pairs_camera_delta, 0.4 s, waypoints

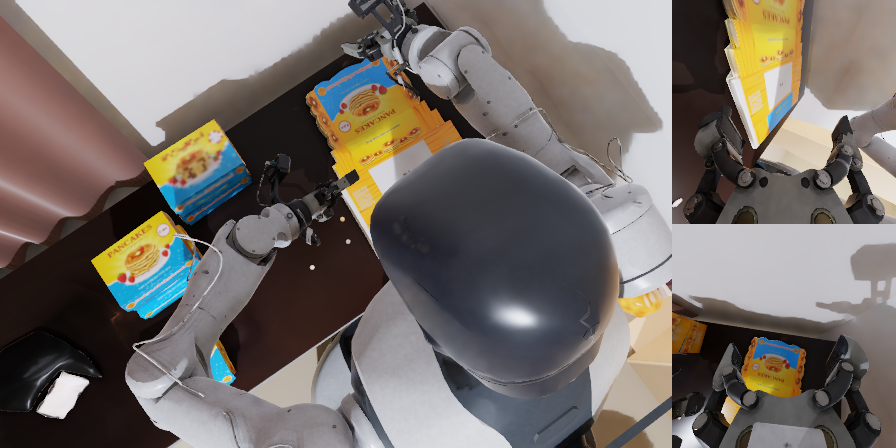R 56 -373 1256, -57 -46 68, 71 -69 12, 121. L 16 -73 1351, 71 -45 55, 41 -38 -83, 121. Camera 1423, 0 -17 -99

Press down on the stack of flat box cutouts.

R: position x=+20 y=+18 z=+17 rotation rx=-2.0 ry=+1.3 rz=+6.8 grip=-28 | L: position x=-4 y=-5 z=+9 rotation rx=+0.4 ry=+0.3 rz=+0.8 grip=-5
